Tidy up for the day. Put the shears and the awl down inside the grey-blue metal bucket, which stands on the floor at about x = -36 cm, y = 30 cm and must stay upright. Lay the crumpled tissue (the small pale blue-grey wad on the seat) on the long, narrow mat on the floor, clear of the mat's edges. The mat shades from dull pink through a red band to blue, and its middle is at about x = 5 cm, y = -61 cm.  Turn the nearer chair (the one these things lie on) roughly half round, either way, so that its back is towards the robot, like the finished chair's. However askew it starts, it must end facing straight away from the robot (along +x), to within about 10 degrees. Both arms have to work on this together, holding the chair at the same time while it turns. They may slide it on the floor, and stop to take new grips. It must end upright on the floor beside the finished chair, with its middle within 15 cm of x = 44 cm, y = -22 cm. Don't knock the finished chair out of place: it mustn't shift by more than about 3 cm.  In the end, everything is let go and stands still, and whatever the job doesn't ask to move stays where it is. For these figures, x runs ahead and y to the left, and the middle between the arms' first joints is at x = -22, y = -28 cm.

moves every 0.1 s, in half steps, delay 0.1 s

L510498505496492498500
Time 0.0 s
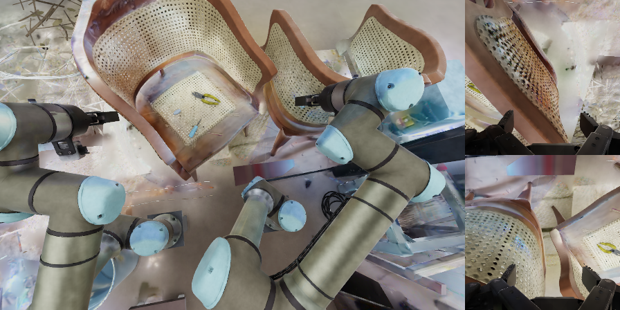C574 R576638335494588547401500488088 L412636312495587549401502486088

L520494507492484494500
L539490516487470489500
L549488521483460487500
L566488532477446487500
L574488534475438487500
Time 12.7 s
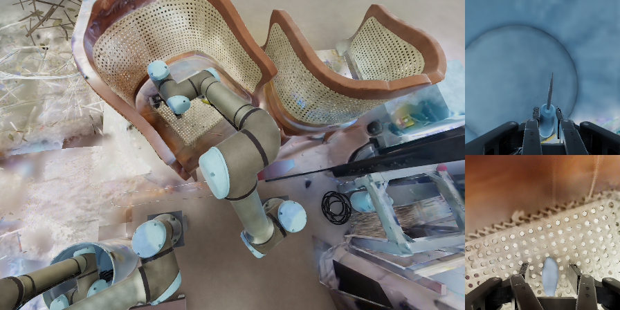C574 R444727365500600500456500590057 L358815159520597514598479502022

R500498502500500500460 L502518500502500500516
R500498500500500500460 L500508500502500500516
R500500500500500500460 L502500500500500500516
R500498500500500500461 L502500500500500498508
R500500498500500500477
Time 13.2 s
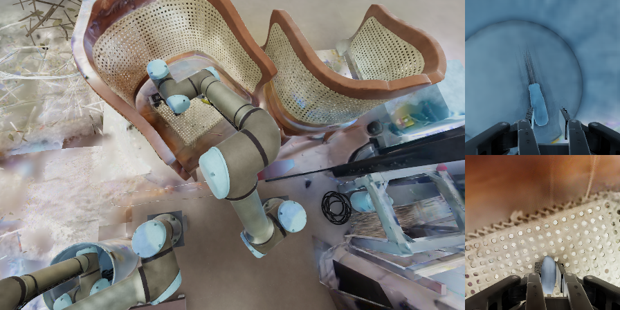C574 R444726366500600500456500590020 L358818159520597515598479502038

R500500500500500500485 L500500500500500500500
R500500500500500500486 L500500500500500500500
R500500500500500500486
R500500498500500500486
hold
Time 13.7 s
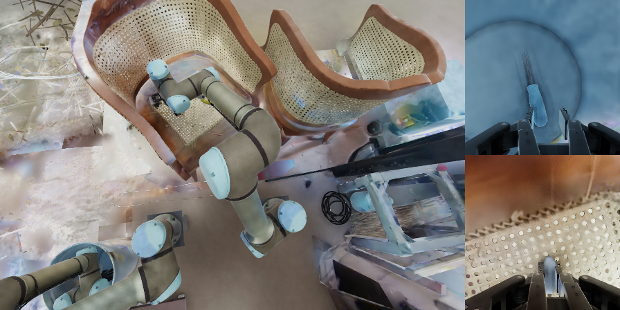C574 R444726365500600500456500590015 L358818159521597515598478502037

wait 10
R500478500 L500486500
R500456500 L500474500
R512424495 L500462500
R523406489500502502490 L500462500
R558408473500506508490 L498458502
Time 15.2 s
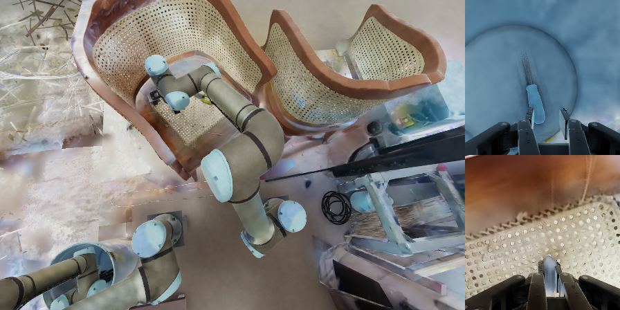C574 R445718365500600500456500590015 L358814159521597515598478502037

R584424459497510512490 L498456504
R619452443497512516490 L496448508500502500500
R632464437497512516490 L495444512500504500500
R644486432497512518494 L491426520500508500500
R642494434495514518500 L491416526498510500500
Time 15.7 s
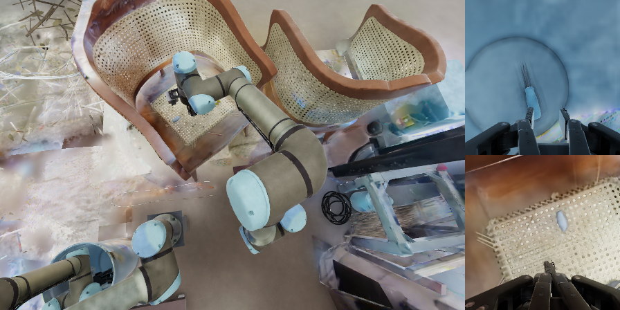C574 R468705354490599498464498593000 L358803160522597515598478500037

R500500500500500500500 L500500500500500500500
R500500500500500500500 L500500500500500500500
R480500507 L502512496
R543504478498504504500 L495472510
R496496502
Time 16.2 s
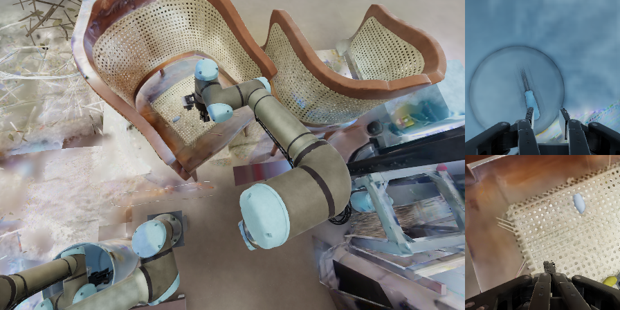C574 R478705349486599497467498594001 L357797162522597514598478498037

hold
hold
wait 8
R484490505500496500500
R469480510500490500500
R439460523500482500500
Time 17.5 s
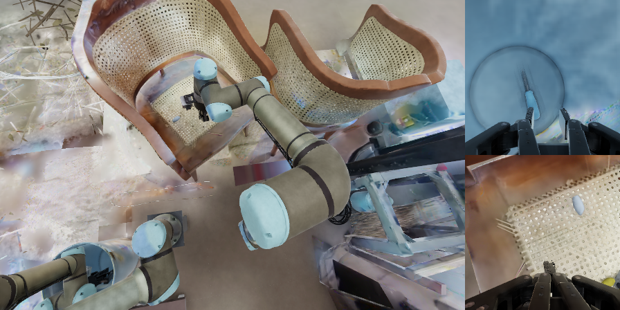C574 R477704349486599497465498594001 L357797162522597514598478498037

R422452528498476500500
R398444534498472500500
R392448534498468498500
R400468528498472498500
R417490523498476498500
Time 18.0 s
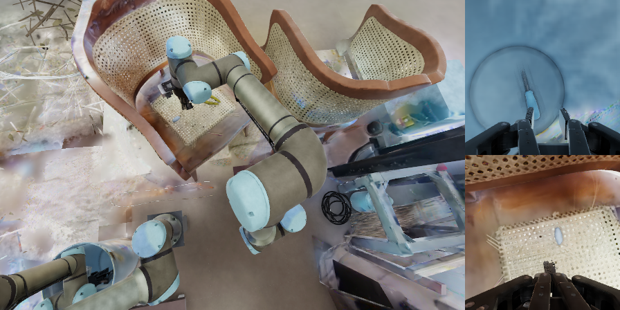C574 R457693356487599493447499585001 L357797162522597514598478498037

R445530511498486500540
R462554504500490500540
R482562497500496500540
R488556497500498500540
R496532498500500500529
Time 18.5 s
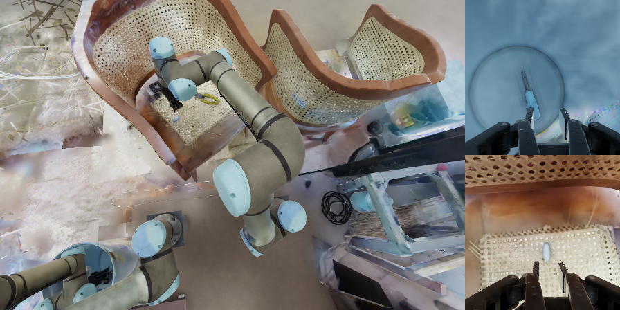C574 R447701357489599491439500580034 L357797162522597514598478498037

R498516498500500500516
hold
hold
hold
R498522500500496500500
R494542498500492500500
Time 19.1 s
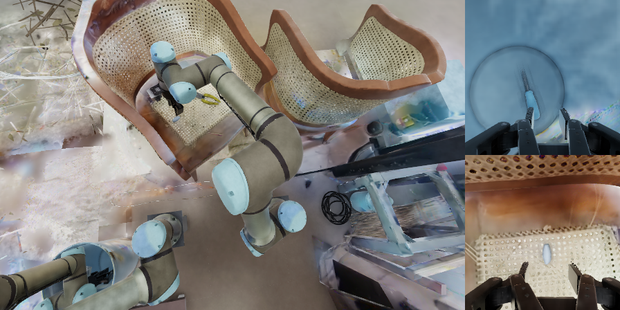C574 R446704357489599491439500579057 L357797162522597514598478498037

R490574495500490500500
R486590493500492500500
R488588493
R490572493
R496550496
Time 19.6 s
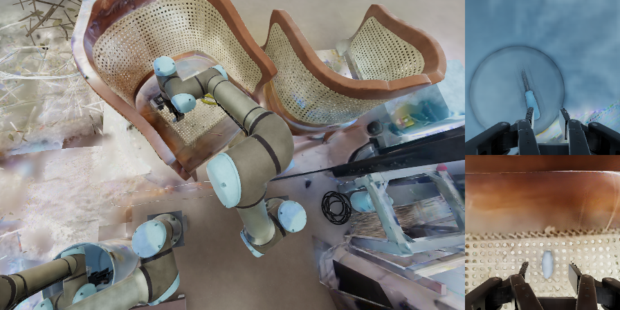C574 R444720356489599491435500576057 L357797162522597514598478498037

R496538496
R498520498500498500460
R498508498500498500460
R500502500500500500460
R500502500500500500461
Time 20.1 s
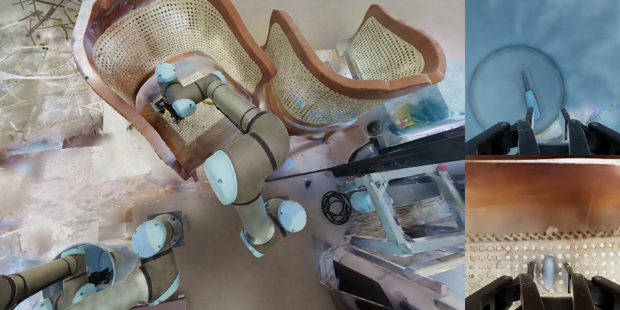C574 R443725355489599491435500576031 L357797162522597514598478498037

R500502500500500500477
R500502500500500500485
R500502500500500500487
R500500500500500500487
R500500500500500500487
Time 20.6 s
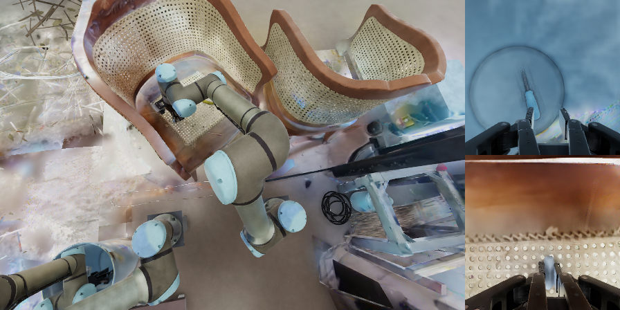C574 R443726355489599491435500576014 L357797162522597514598478498037

hold
hold
hold
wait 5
R500478500 L502478500
R500456500 L502458500
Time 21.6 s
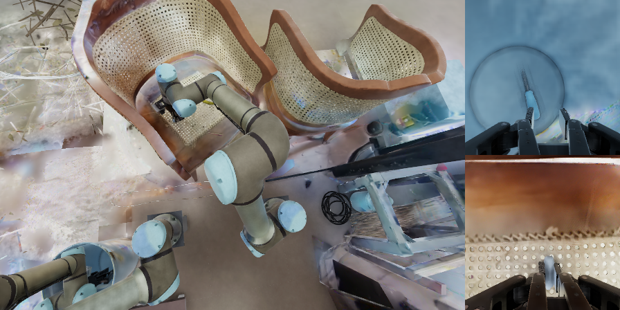C574 R443726355489599491435500576014 L357797162522596514597478498037

R512422497500502502490 L498416508500502500500
R524404493500504504490 L491394516498504500500
R561410477500512506490 L488366537498510500500
R588426465498516508490 L487358551498514500500
R625452451497524510490 L494352566500520500500
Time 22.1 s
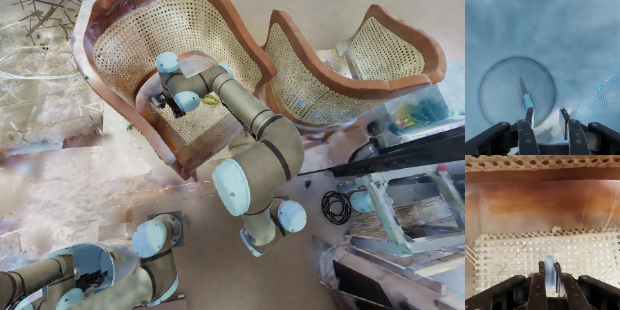C574 R450710352487599490438499578014 L356776167523596513597477494037

R637466448497526512490 L500354570502524500500
R650490440495528514490 L516360577504526500500
R648498442495528514490 L524362579504528500500
R650510442493528514490 L537368586504528502500
R647516444495528514490 L543372589504528502500
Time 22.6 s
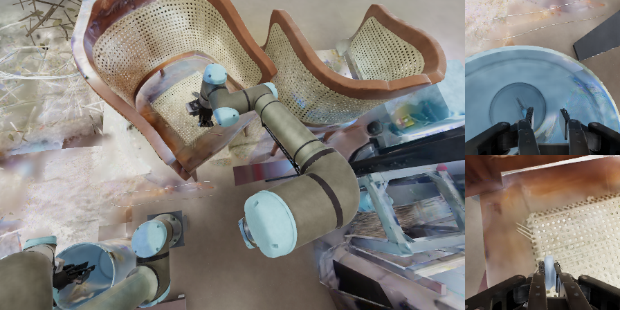C574 R482706340476597490456498590014 L359744183526596510594477475037

R649526444493528514490 L555380593504526504500
R645530446493528514490 L559384593504526504500
R645540448491528512490 L565388596506526504540
R643548450491526514490 L565388598506526504540
R641562454491526514490 L569392598506526504540
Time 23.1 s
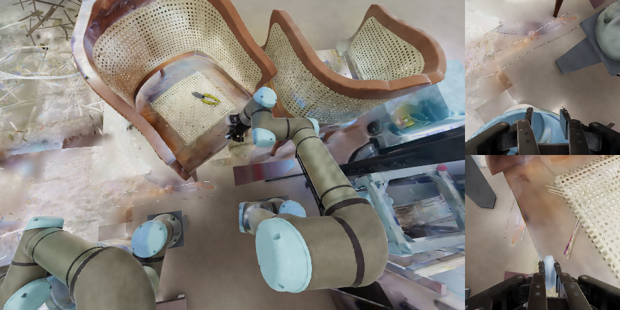C574 R515713327464593491476500597014 L371717205525596507587481455045

R637570458491526514490 L569392598504526506532
R633578459489526511490 L571394598504526504520
R630582461489526511490 L570394600504524506507
R630590465489526511490 L572396600506524504500
R628594467489526509490 L574396600506526506500
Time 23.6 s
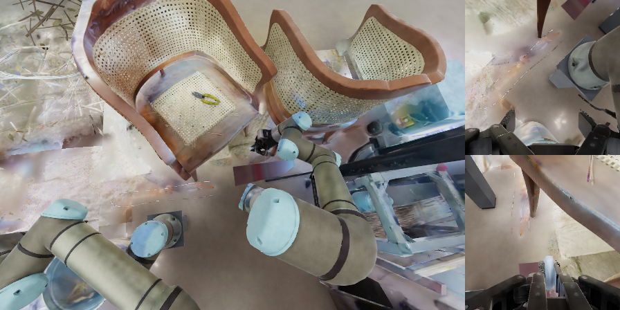C574 R546730318453588492496507600014 L387693227523597505577485438084

R626600471491524510490 L576398600506526504500
R622602473492524508490 L576398600506526506500
R619610481494524506490 L578398601506526506500
R613612484496522504490 L579400599506526506500
R605624488500522498490 L581402599508526508500
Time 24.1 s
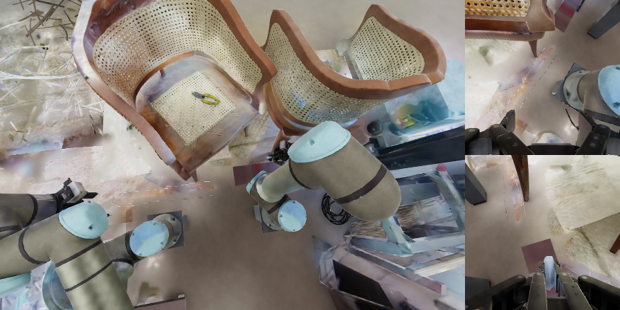C574 R574753312447585496515513598014 L405670250520598505563491423084

R597630491504522496490 L581404599508526508500
R572636496509520488490 L585406599509526511500
R554634497513516485490 L586410601509526511500
R526622497515512483490 L592418603509526513500
R512608499513508487490 L594424608509528515500
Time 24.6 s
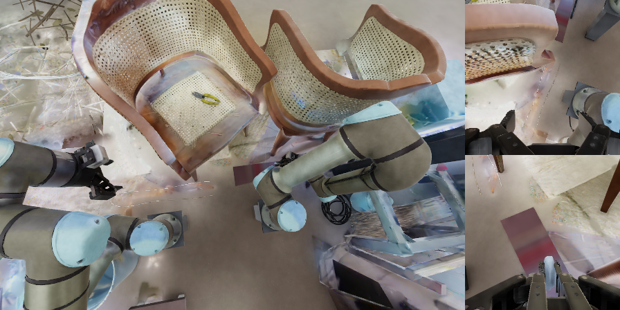C574 R592782310454588509530506595014 L424649273514599508546501411084

R500584498508504492490 L596440614509528517500
R500566500 L595454618507528516500
R502536500 L593478625505528516500
R502516502 L593494629501528514500
L587518631501528514500
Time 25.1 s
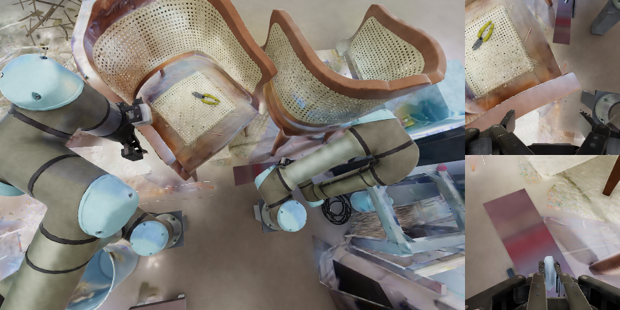C574 R592798310458590515533500595014 L445638299503599511524510403084

L585530631499528514500
L579546631499526514500
L577552631497526512500
L573562628497526512500
L571564626497526512500
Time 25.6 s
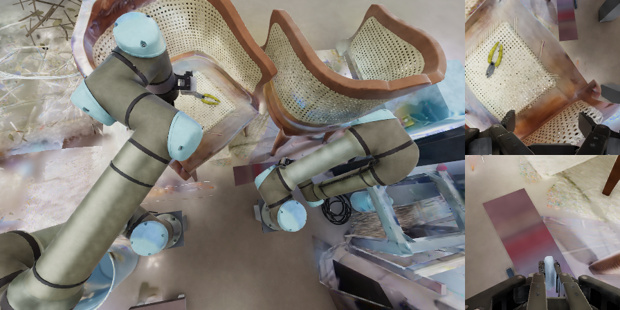C574 R592798310458590515533500594014 L464647329495599510502510401084

L569570626497526512500
L567574624497524512500
L565580622495524512500
L563584622495524512500
L557590619495524510500
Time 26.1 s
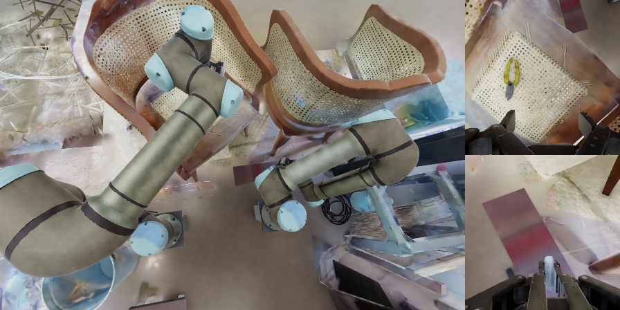C574 R593798310458590515533500594014 L479664357488599509482506402084

L554598615495522510500
L542610605495518510500
L537618596495516510500
L516622571498512506500
L503618548498508504500
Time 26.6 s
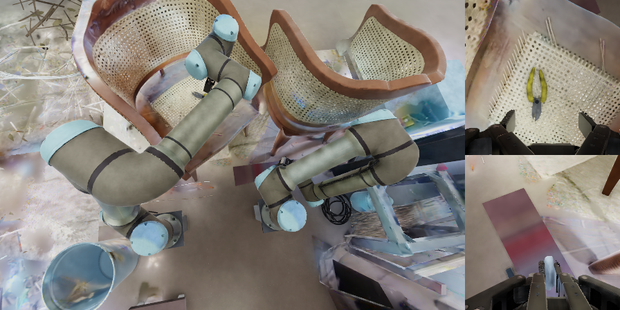C574 R593798310458590515533500594014 L490688381481598508466501406084

L489594521
L487570511
L490534503
L496514502
hold
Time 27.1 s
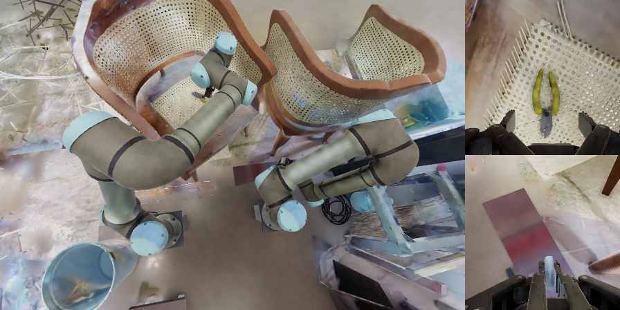C574 R593798310458590515533500594014 L489705386481598507464500407084

hold
R500524500 L496520498
R500548500 L494540496
R498590498 L490574497
R498612496 L486590501
R496610496 L484588503
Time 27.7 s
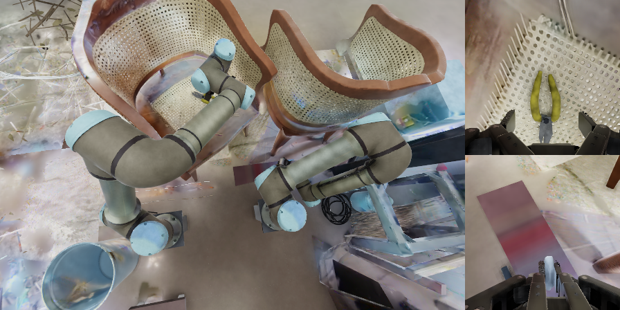C574 R593809310458590515533500594014 L488713386481598507464500407084

R498592496 L484570501
R498562498 L490548501
R498546496 L492536502
R498520498500500500526 L496518502500498500460
R498510498500500500526 L496508500500498500460
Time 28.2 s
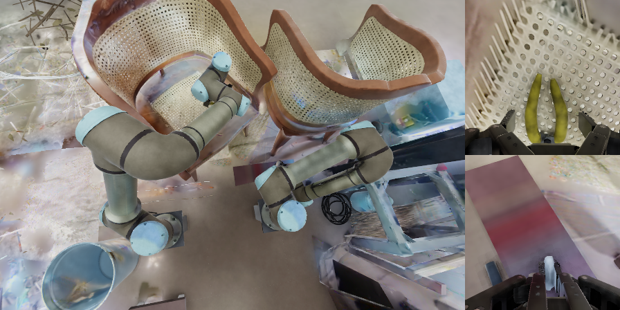C574 R593825310458590515533500594014 L486726386481598507464500407084

R500502498500500500526 L498502500500498500460
R498502498500500500515 L498502500500500500460
L498502500500500500460
L498502500500500500460
L498500500500500500460
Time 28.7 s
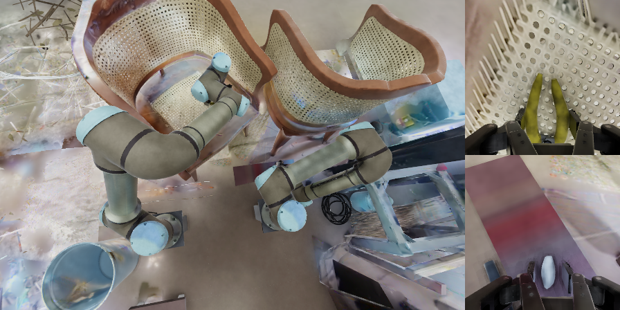C574 R593826310458590515533499594040 L486727386481598507465500407059

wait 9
L498480500
L498458500
L494414492
L493386484502498500490
L486362461502496504490
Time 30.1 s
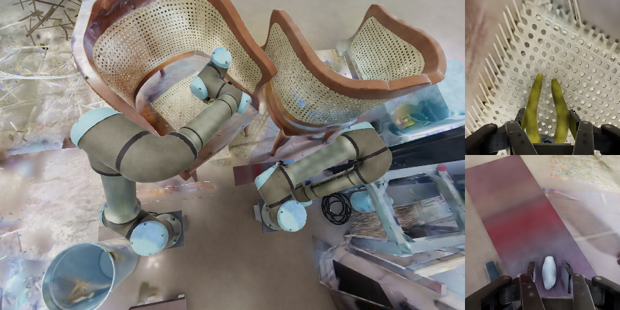C574 R592826310458590515533500594040 L485718385480598507465499406059

L481354445502494506490
L474354426500492508490
L471358418502492506490
L469366410502490508490
L465368404502490508490
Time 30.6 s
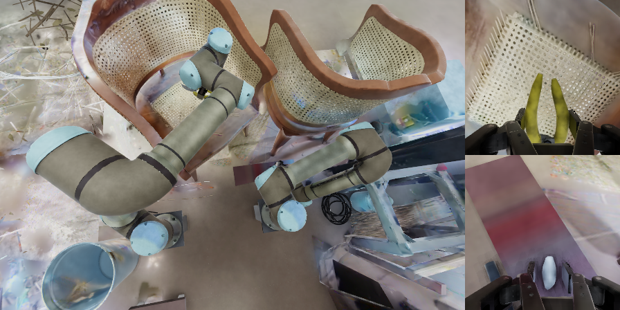C574 R592826310458590515533500594040 L479688371475597506470498405059

L464376400502490508490
L462376398502490508490
L460382394502490508490
L456386393502488508490
L452390389504488506490
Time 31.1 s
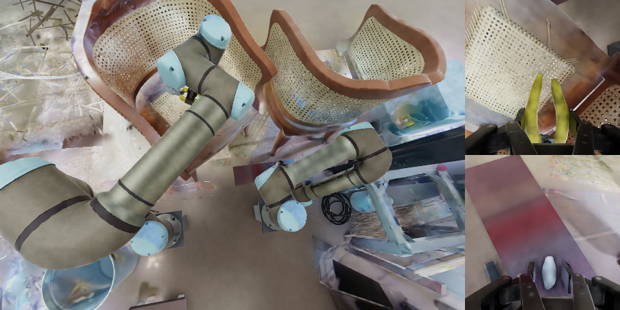C574 R592826310458590515533500594040 L471661348467595503478496403059

L450392387504488506490
L445404381502486502490
L439412378502486500490
L427436372502484494490
L421454369502484492490
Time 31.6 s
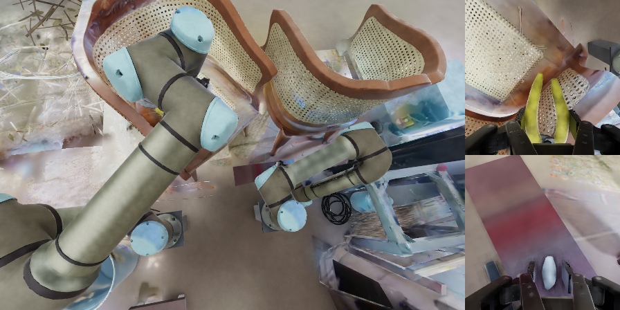C574 R592826310458590515533500594040 L458639321465594501488497401059

L411482369501480486490
L407496371499480482490
L401518372499480480490
L401528376499480480490
L401544382497480480490
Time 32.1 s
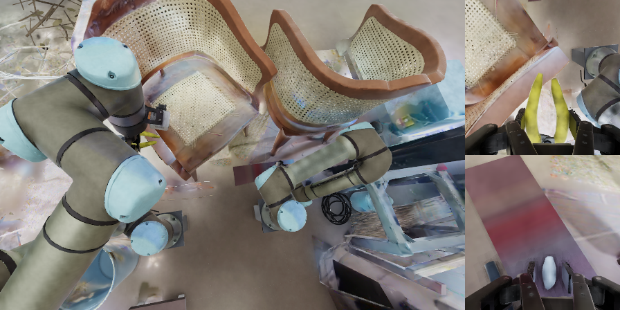C574 R592826310458590515533500594040 L438637292476597497503497400059

L400552386497480478490
L402562388497480480490
L404564390497480480490
R500478500 L406568390497480482490
R500456500 L408570391497482482490
